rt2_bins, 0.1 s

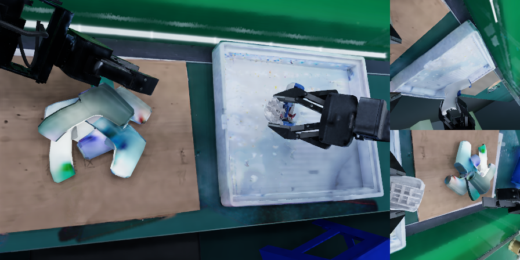R 288 -154 177, 31 66 -69, 95 -18 26, 42. L 343 81 158, -15 -90 -41, -58 -26 77, 60. Camera 154 201 697, 18 -35 -92, -7 -94 34

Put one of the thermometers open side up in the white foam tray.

0 127 119 123 119 133 128 255 126 132 126 136 120 127 108
